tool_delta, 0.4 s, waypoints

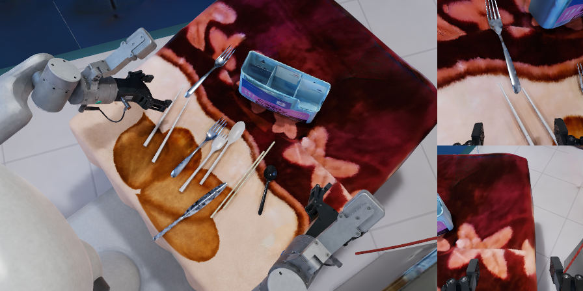R 214 783 130, 56 58 60, 72 3 -70, 70. L -137 927 410, 59 75 31, 57 -11 -82, 70. Camera 1020, 0 96 29, 100 0 0

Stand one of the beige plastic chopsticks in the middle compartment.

L517504507501475478497
